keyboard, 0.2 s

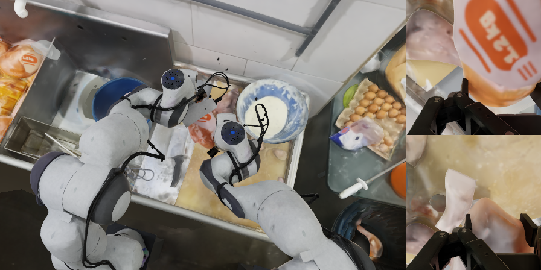R 71 1131 313, -3 98 18, -72 10 -69, 59. L -39 1131 476, 15 97 16, -84 21 -50, 74. Camera 1518, 0 95 30, 100 0 0

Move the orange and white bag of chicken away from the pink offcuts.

R> f1 s27 i1 e2 j1 x33 L> d8 r2 s22 e3 j1 x38
